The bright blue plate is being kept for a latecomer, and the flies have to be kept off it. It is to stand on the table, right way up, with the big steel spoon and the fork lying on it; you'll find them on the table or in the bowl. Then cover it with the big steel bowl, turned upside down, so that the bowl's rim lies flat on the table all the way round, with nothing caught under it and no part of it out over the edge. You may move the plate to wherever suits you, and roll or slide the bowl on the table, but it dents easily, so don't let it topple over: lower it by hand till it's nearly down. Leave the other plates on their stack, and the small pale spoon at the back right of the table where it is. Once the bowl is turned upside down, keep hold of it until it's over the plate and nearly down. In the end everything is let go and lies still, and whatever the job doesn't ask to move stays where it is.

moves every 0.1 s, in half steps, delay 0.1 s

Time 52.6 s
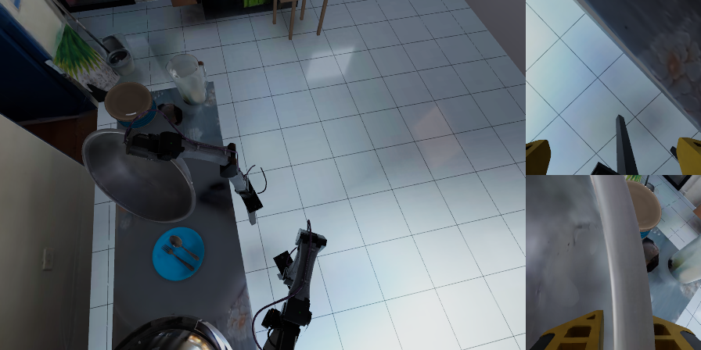C567 R382719379442555560548463580013 L509773207479591465414500552077

R526416485604512484490
R524420484603514486490
R522426483605516487490
R518432482604518489490
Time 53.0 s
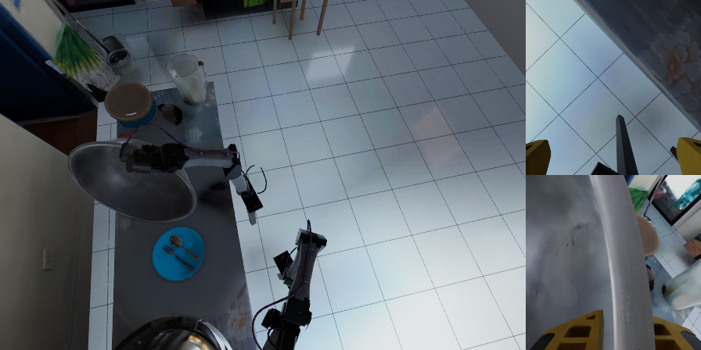C567 R381713366432542559539453579013 L509773207479591465414500552077

R518436483601522490490
R514442482597524490490
R511448479594526491490
R512456486588530491490
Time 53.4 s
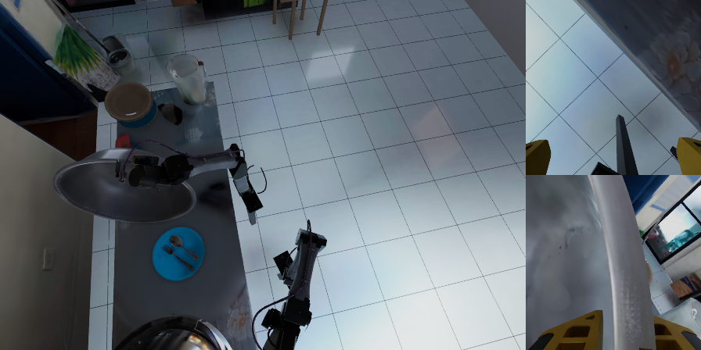C567 R377708352420526555530438573014 L509773207479591465414500552077

R512462481582530490490
R511468479577528491490
R514476482571530490490
R514482477565528488490
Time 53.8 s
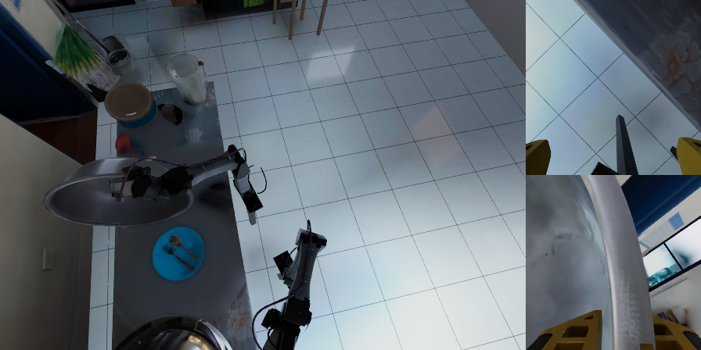C567 R373704340413510549525424560015 L509773207479591465414500552077

R513490473562526486490
R510494476560528486490
R509498473560526486490
R508500471559526487490
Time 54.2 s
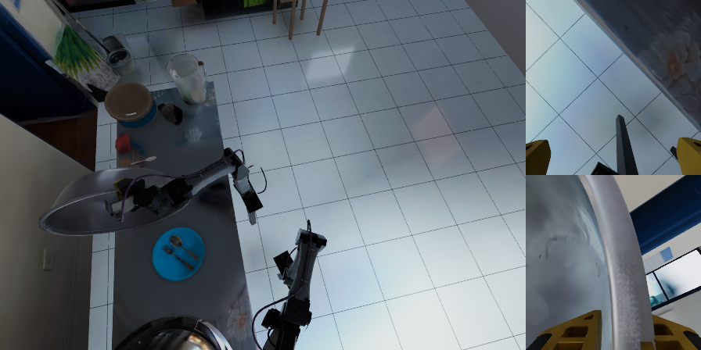C567 R370702326408501539519415549016 L509773207479591465414500552077

R508502475557526487490
R511506472552522484490
R515510469548520483490
R514510465547518480490
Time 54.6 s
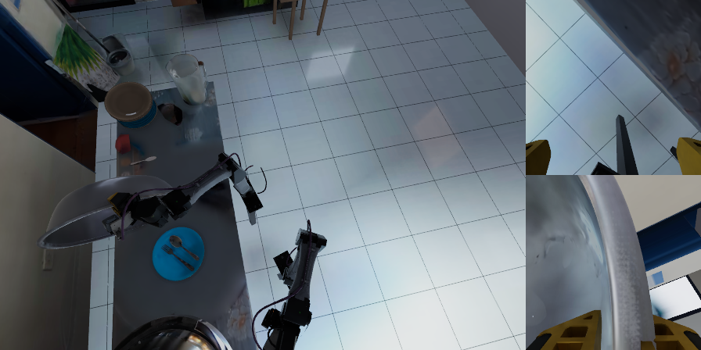C567 R368702313405496530516409538016 L509773207479591465414500552077

R520518456546514478490
R527526444546508478490
R535532441547506476490
R542542439548506477490
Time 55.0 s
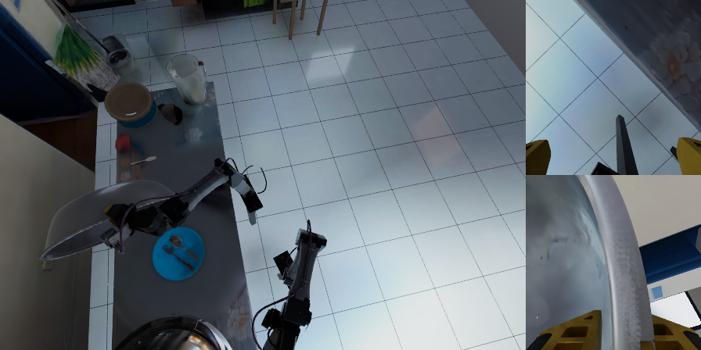C567 R368703302403497523510406533016 L509773207479591465414500552077

R545548443550506477490
R548554446550508479490
R551560454551510482490
R556562463550512484490
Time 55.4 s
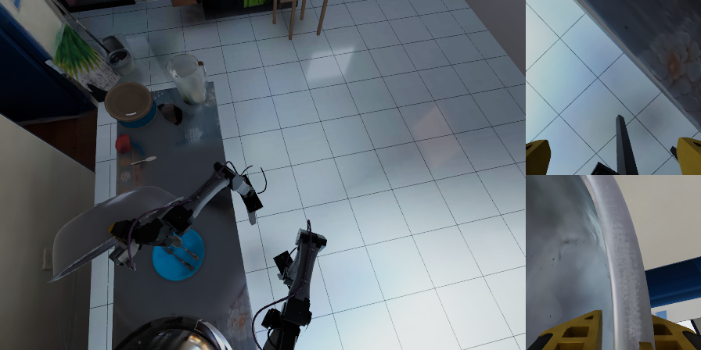C567 R373706287400501509501404526015 L509773207479591465414500552077

R554564473548516487490
R544556492545520490490
R540556503544524494490
R537552515541526495490
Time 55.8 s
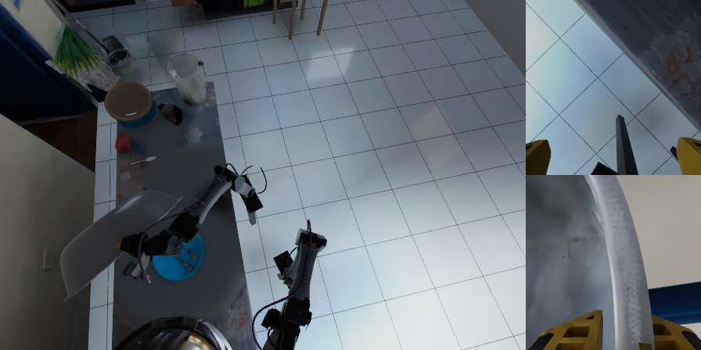C567 R380711276400505498495402519014 L509773207479591465414500552077

R535552521539530499490
R531548530537532500490
R525542540534534501490
R520534547532536502490
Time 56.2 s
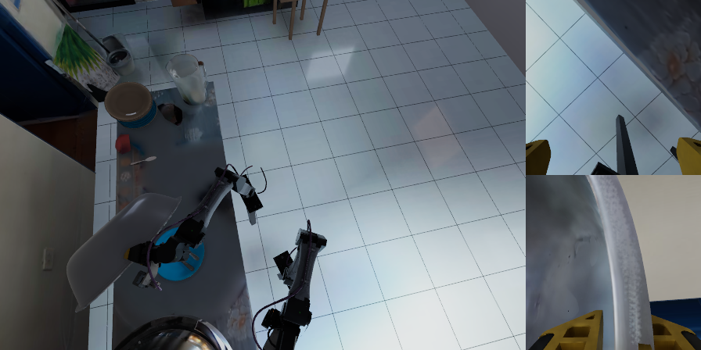C567 R386716269401507492492401513014 L509773207479591465414500552077

R513528557529538503490
R513526559527538502490
R514526560527538502490
R514526560527538502490
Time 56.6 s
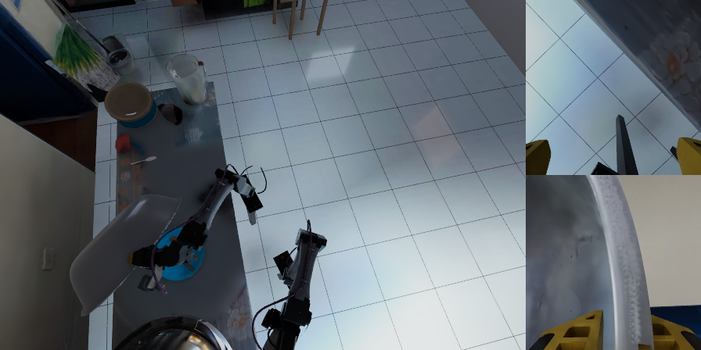C567 R388718267401508489491401510013 L509773207479591465414500552077

R511524563526540504490
R509520567524540504490
R506518570524542504490
R504516571524542504490
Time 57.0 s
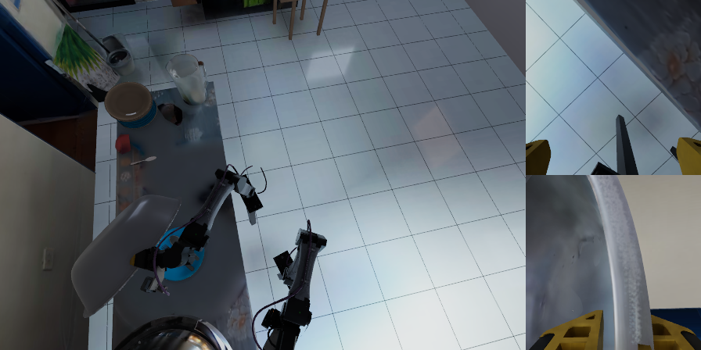C567 R389719265401508488491401509013 L509773207479591465414500552077

R504516571524542504490
R504516571524542504490
R504516571524542504490
R499514571524542504490
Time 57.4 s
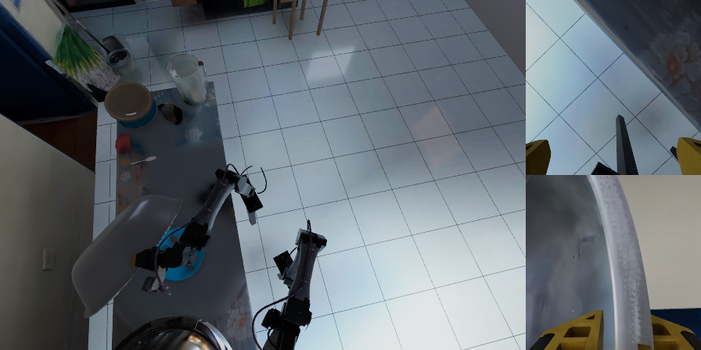C567 R390720265401508488491401509013 L509773207479591465414500552077

R495512569523542503490
R494510569523542503490
R492508568523542501490
R492508566522540500490
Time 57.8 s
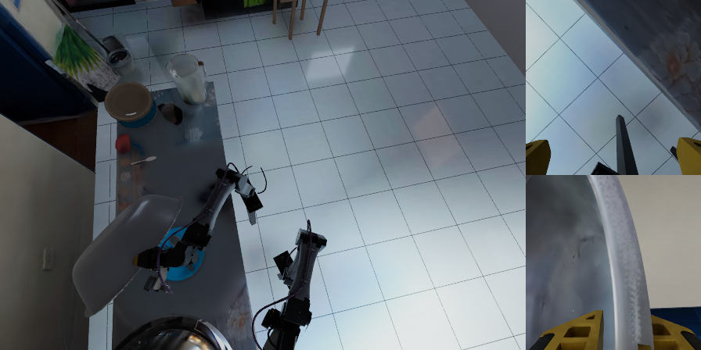C567 R391720266401506488493401509013 L509773207479591465414500552077

R493504564522538500490
R495504560519536501490
R495502554517534501490
R497500549514530502490
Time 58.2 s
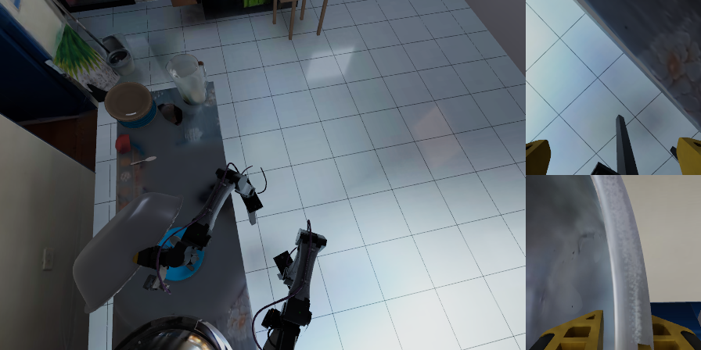C567 R390721268400507493493400506013 L509773207479591465414500552077

R500498543513528501490
R502498538513524501490
R502498533511520500490
R503498525508516501490
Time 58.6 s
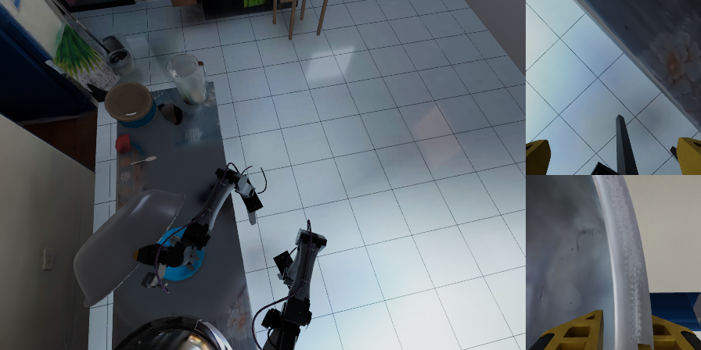C567 R389721271400506500494400504013 L509773207479591465414500552077

R501498518508512501490
R502498512506508500490
R502498505504504500490
hold
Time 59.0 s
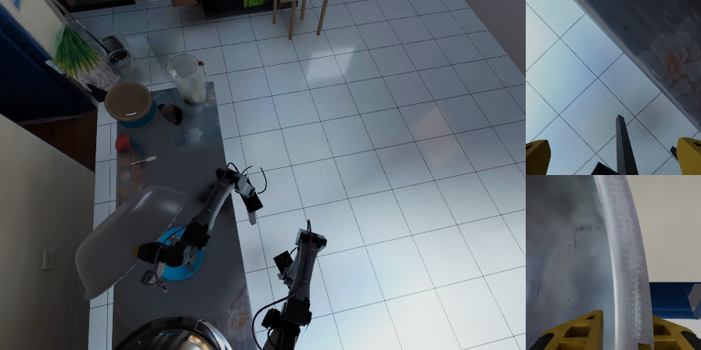C567 R389721274400506507494400502014 L509773207479591465414500552077

R502500494
R501498492
R501498492
R501498492
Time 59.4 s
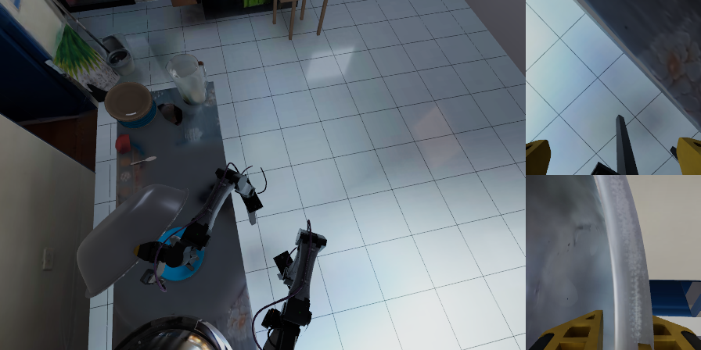C567 R389721275400506508494400501014 L509773207479591465414500552077

R501498492
R501498492
R501498492
R501498492
R500498494
R500498494
R500498494
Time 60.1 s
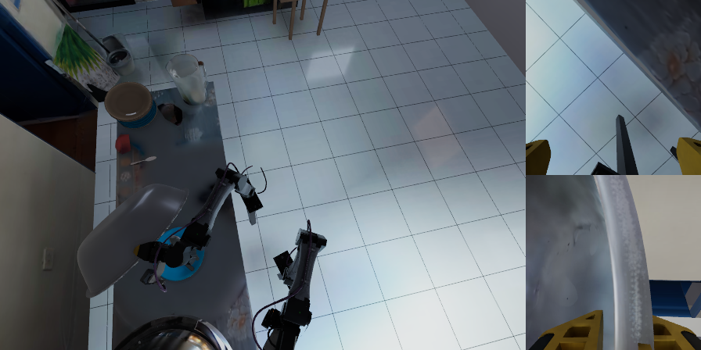C567 R389721275401506508494400500014 L509773207479591465414500552077

R520518482497496501507
R538538470
R552558463496494498500
R563572457492492499500
R562578460486492497500
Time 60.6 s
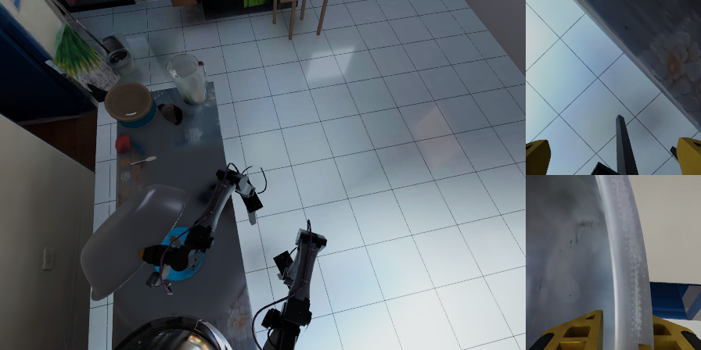C567 R394725272400507507493400495013 L509773207479591465414500552077

R557576467479492498500
R554578473471492497509
R557584476467490495500
R556588480464488494514
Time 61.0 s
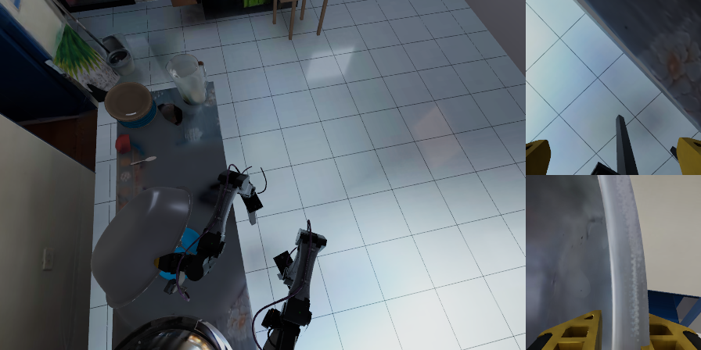C567 R404735266400508503492401487016 L509773207479591465414500552077

R554588485460486492500
R550584494456486491496
R550576499456486491494
R551570508454486490494
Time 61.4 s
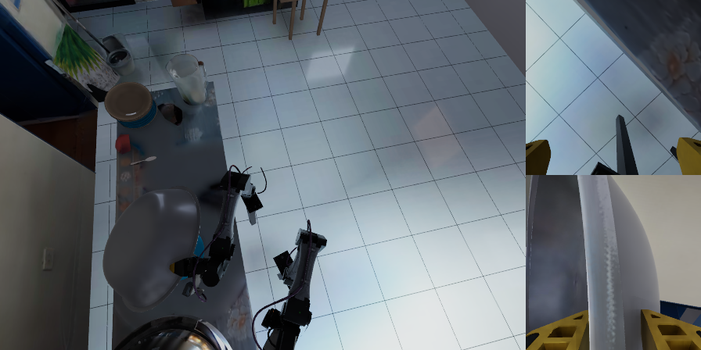C567 R413748264401511498490401486027 L509773207479591465414500552077

R555586503459480485495
R556600501457480483500
R555606499456478482507
R554612496454478479514
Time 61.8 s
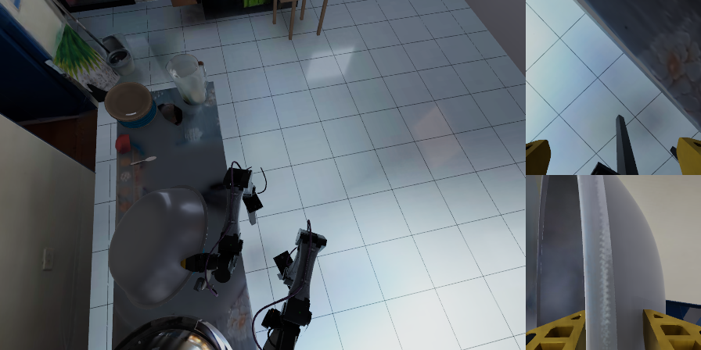C567 R421756267401510495491401487030 L509773207479591465414500552077

R550616494453476477496
R546610493455480477500
R544598494456486480500
R540614493463488480504
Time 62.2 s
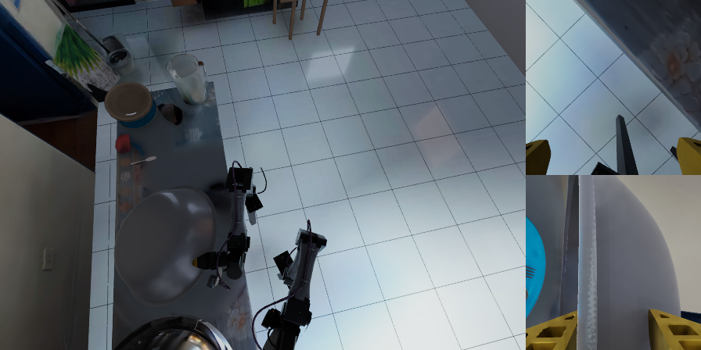C567 R429768268402513487488401491037 L509773207479591465414500552077

R538630485463488480500
R532642479463490480507
R529632482466494484500
R523624486465494486509
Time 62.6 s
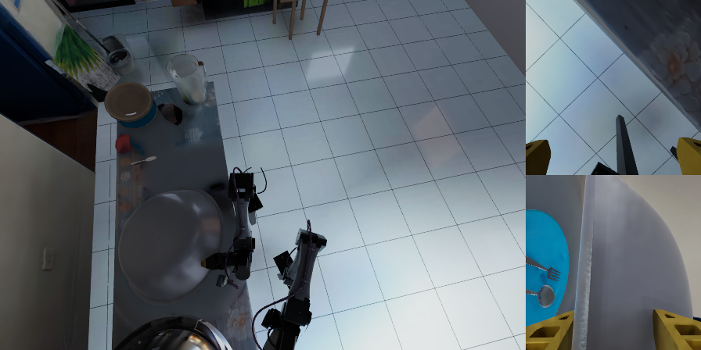C567 R435783267403515483486401490044 L509773207479591465414500552077

R521614491464498487507
R517608496465498490512
R515596495464500492508
R513586499464502494511
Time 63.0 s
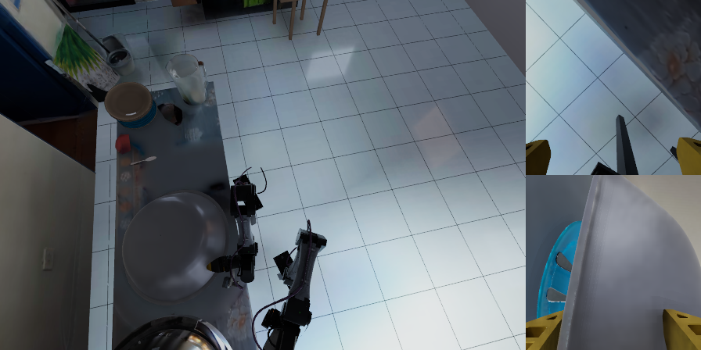C567 R438799265403517481484402489058 L509773207479591465414500552077

R511578500463502496507
R509558499471502486510
R507540499480500479506
R508526497489500469509
